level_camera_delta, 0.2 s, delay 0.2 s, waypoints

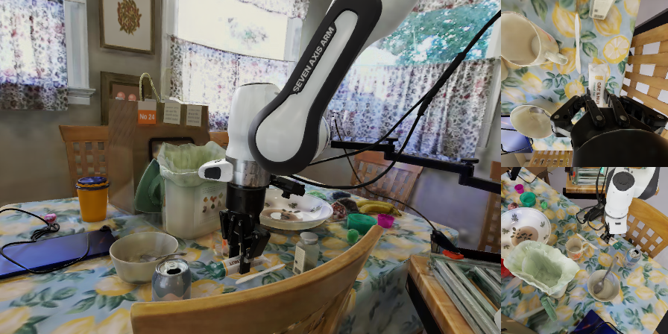R 4 319 534, -1 100 -1, 60 0 -80, 35. Camera 408, 2 22 97, 100 -8 0

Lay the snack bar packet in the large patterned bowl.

R504495500501498499465
